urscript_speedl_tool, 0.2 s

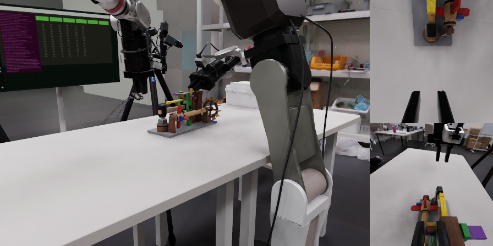R 34 147 1214, -62 39 -68, -76 -8 65, 14. L -160 133 1053, 8 99 10, 76 0 -65, 22. Camera 316, 0 24 97, 100 0 0

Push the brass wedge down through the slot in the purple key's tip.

speedl(in_tool([0.000, 0.000, 0.000, 0.00, 0.00, 0.00]), a=5) # right
rq_move(255) # right
speedl(in_tool([0.000, 0.000, 0.000, 0.00, 0.00, 0.00]), a=5) # left
rq_move(191) # left
